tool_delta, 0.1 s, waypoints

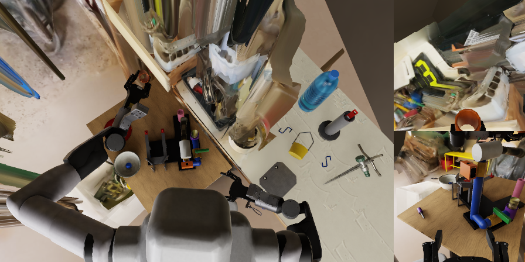R 102 1152 154, -89 26 36, 37 0 93, 70. L -182 1031 524, 33 -1 95, 79 55 -27, 37. Camera 1223, 1 95 30, 100 -1 0

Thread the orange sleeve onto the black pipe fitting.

R500500500499500501500 L550539479489526530463
